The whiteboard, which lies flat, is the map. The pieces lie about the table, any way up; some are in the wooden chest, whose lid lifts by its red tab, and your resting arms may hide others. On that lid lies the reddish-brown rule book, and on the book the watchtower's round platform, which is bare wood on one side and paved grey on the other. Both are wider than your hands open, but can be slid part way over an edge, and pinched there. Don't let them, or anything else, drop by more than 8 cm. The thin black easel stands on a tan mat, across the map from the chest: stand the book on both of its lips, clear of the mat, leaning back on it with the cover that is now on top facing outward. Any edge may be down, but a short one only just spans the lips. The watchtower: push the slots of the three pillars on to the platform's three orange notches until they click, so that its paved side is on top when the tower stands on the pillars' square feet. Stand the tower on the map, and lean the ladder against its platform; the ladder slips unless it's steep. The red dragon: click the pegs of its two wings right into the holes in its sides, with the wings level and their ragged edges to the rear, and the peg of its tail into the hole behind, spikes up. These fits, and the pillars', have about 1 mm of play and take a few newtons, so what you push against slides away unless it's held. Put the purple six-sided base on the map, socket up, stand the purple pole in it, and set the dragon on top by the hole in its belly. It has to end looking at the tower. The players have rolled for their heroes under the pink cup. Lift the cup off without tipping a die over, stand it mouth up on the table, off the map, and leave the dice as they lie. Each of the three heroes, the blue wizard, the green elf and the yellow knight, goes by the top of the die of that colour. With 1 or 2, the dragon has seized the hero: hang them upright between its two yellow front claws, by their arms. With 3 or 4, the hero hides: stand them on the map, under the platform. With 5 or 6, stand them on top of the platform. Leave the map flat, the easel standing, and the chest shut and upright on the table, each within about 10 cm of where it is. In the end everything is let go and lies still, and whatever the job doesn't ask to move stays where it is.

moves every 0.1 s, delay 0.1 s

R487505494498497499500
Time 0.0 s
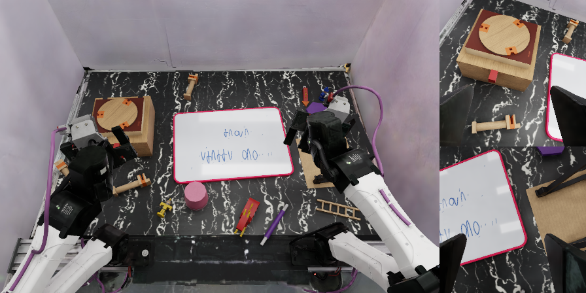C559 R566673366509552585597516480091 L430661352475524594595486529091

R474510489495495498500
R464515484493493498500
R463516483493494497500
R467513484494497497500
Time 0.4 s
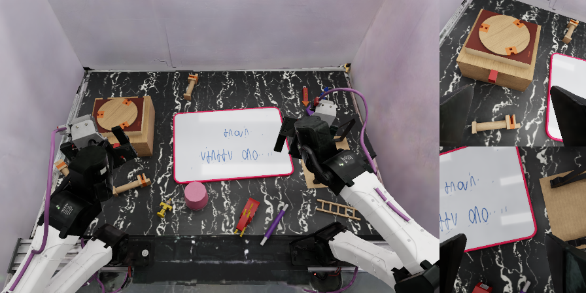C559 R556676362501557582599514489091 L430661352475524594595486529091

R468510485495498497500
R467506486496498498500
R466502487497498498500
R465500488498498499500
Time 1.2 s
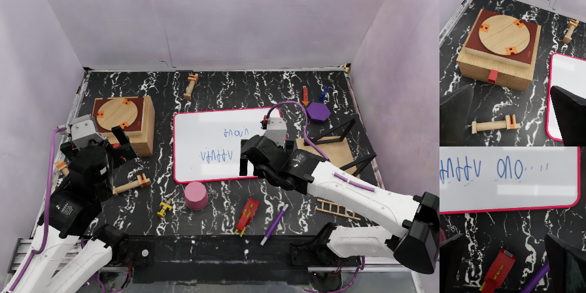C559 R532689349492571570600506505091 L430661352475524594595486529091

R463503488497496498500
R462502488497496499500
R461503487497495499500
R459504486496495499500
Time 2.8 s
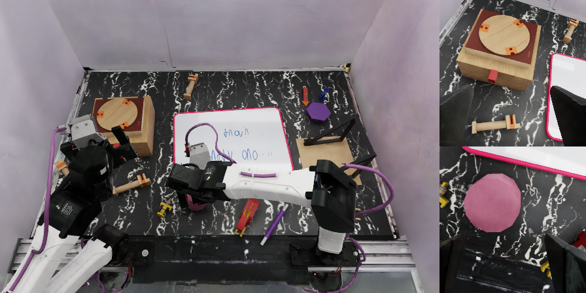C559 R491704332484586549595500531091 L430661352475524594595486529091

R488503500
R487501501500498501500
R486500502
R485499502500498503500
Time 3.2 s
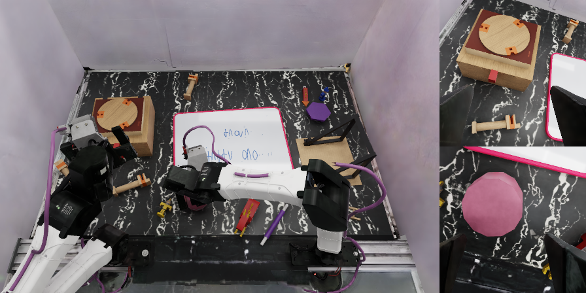C559 R490708332486587547595498531091 L430661352475524594595486529091

R485498503500498503500
R487496503500498503500
R488494503501498503500
R489493503501499503500
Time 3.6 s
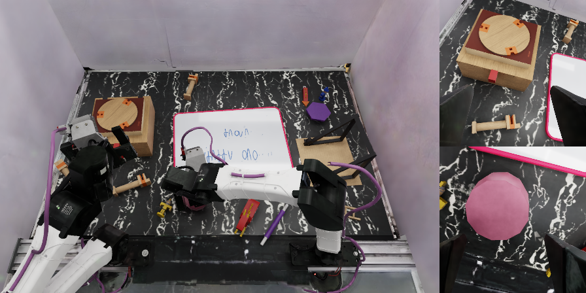C559 R489709331485588546595499532091 L430662352475524594595486529091

R490493503
R491493503
R491493503
R492493502
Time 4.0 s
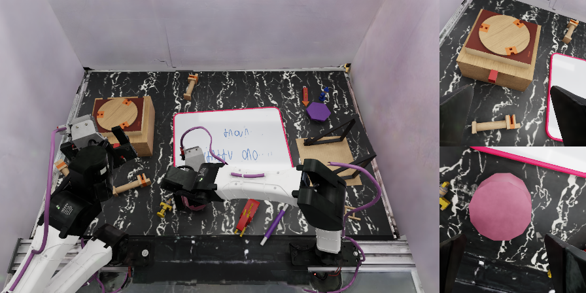C559 R488709332484587546595500532091 L430662352475524594595486529091

R496496501
hold
hold
hold
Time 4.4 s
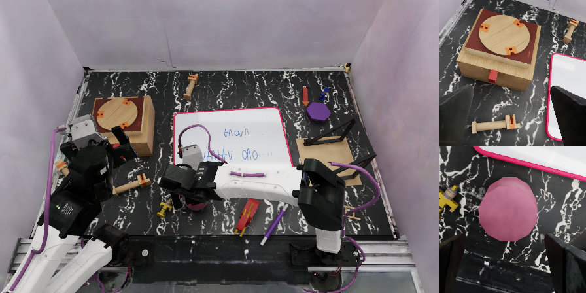C559 R486707332482587547595502532091 L430662352475524594595486529091

R500509505
R499515509500500498500
R498519511
R500516509
R499512508
R499509506
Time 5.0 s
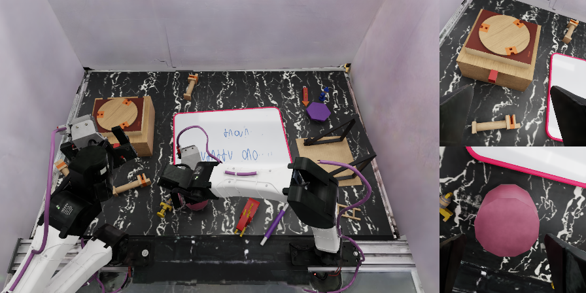C559 R485712334484587547595500533091 L430662352475524594595486529091

R499511506
R501512505
R503513504
R503513503
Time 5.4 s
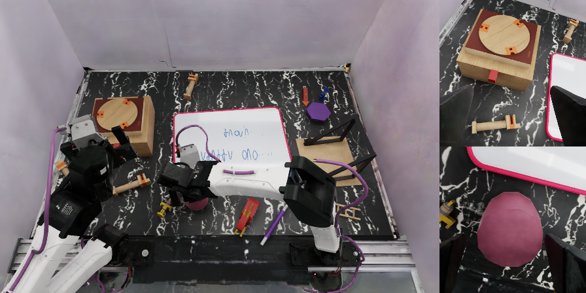C559 R484714336483586547594501533091 L430662352475524594595486529091

R504511502
R505512502
R506513502
R507511501
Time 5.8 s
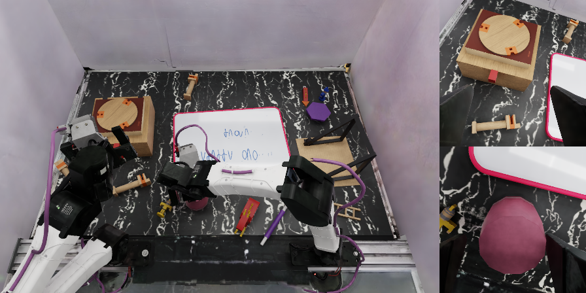C559 R482715337482586547594501533091 L430662352475524594595486529091

R507510500
R508509499
R508509498
R508509498
R508509498
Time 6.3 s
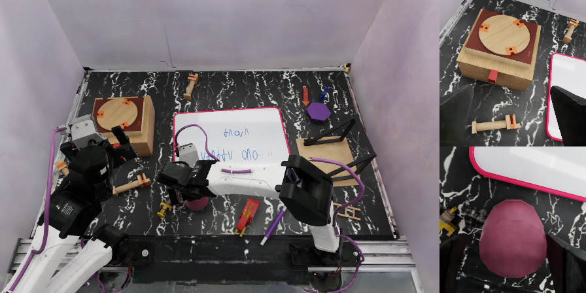C559 R482715338482586548594502533091 L430662352475524594595486529091

R508508498
R505505499
R502502500
hold
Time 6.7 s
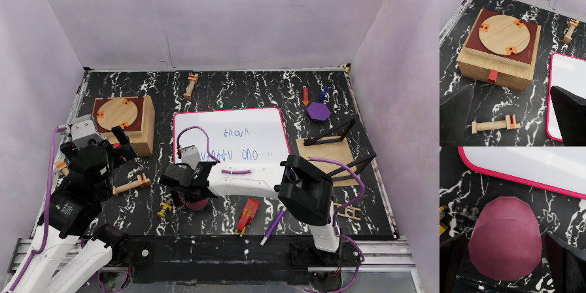C559 R484717337484587547594500533091 L430662352475524594595486529091

hold
hold
R500499500500500500460
R500499500500500500460
R500499500500500500460
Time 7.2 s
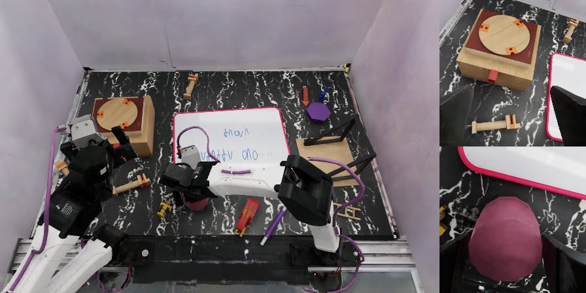C559 R484717337484587546594500533073 L430662352475524594595486529091

R500499500500500500460
R500499500500500500460
R500499500500500500460
hold
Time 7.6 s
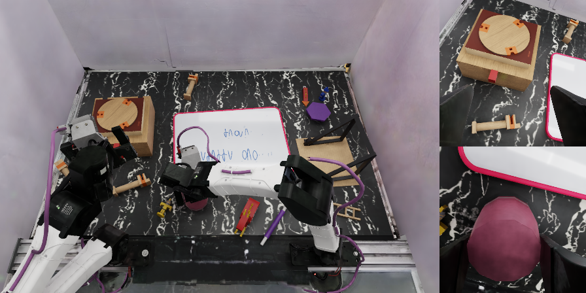C559 R484717337484587546594500533073 L430661352475524594595486529091

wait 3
R500492500 L510494496503507498500
R500484500 L520488491506513496500
R501477501 L529482487509519494500
R500469501 L534479485511522493500
R498463502 L534481485511523493500
R498459502501500503490 L535482486511523493500
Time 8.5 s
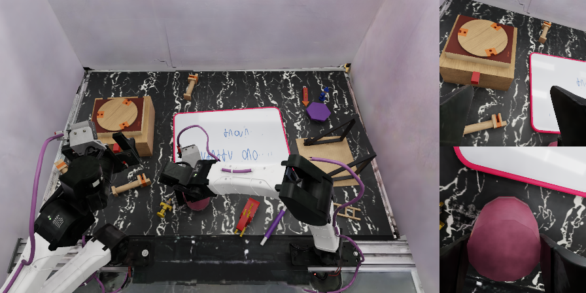C559 R485716337486588545595498533073 L437657348492517598597478512091

R500450501500497508490 L534484487511522493500
R503441500498494512490 L533484488511521494500
R502440500498493514490 L527485491510517495500
R503437499497492517490 L525484491510516495500
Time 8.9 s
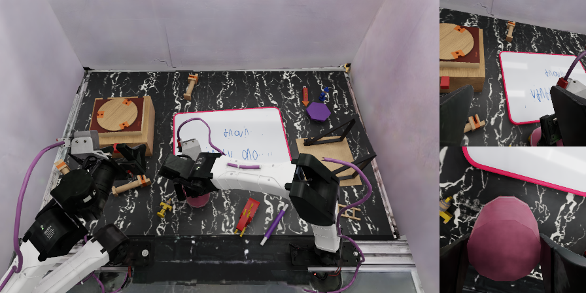C559 R486707338482588543594502534073 L446654344513509599595472490091

R504442496495490517490 L525484491511516494500
R505451494494489515490 L524485490511516494500
R507450493494488515490 L526484489511517494500
R507449491494487516490 L527483488512518494500
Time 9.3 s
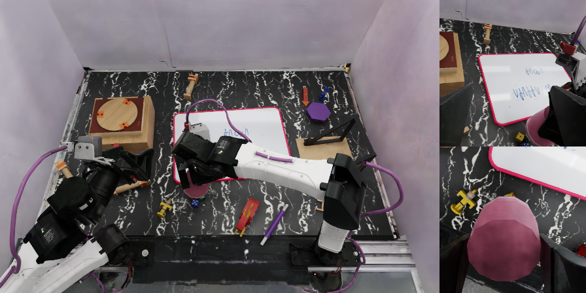C559 R488690339464586538590520540073 L453652342528501596591468474091

R506453490494487515490 L526483488511517494500
R505449490494487517490 L526484487512518494500
R504445490494486518490 L527483486513519493500
R502446490495487518490 L526484487512518493500
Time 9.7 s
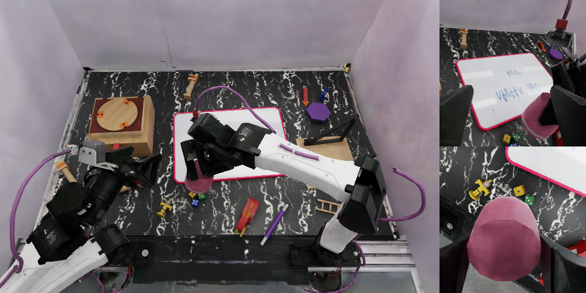C559 R490681338453584529584531544073 L459651339540494591585466460091

R502439490495486519490 L527484486513518493500
R501433489496485521490 L527482485513519493500
R501436489496486520490 L524483485513518493500
R502435488496486521490 L525482483514518492500
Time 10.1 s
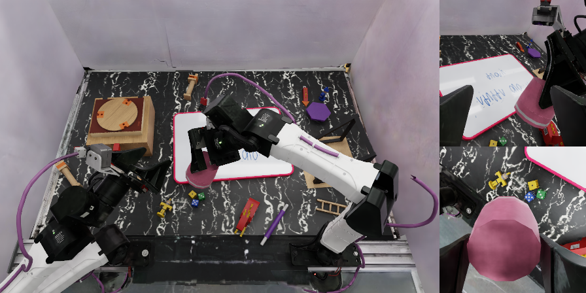C559 R493669339441578519575545548073 L466651337553486584577466446091

R503435486496485522490 L525483482514519491500
R503438486496485520490 L523483483513517491500
R504438486496486520490 L522483483513518491500
R503441484497486519490 L520482483512516491500
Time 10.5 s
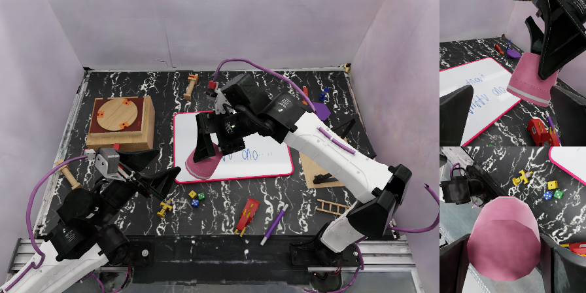C559 R494657339429570510564558550073 L473651334564478574566468432091

R503448484497487518490 L519484484511515492500
R502455484497488516490 L516486486510513493500
R501461485498489513490 L513488489508511494500
R500468487500491511490 L513490489507511494500
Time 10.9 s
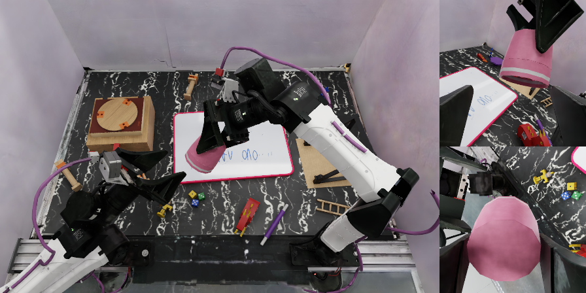C559 R496646338421561502553568551073 L477649331570469564557470423091

R498474488501492509490 L513491489506511494500
R498482491501494507490 L512492490506510494500
R498484492502495506490 L512493491506509495500
R498484494502496505490 L511493491506509495500
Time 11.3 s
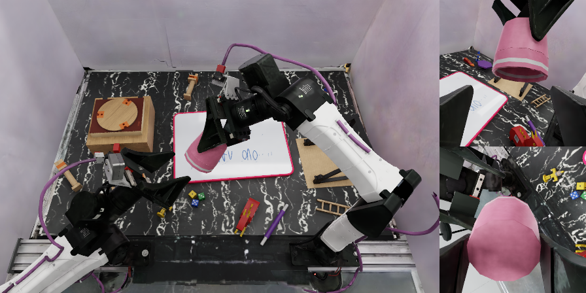C559 R496643337418558498549570552073 L481649329575465556549472418091

R498485494502496505490 L511492491506509495500
R498485495502496505490 L509492491506508495500
R498489496502497504490 L506492492505506496500
R499494498501499502490 L503492493504505496500
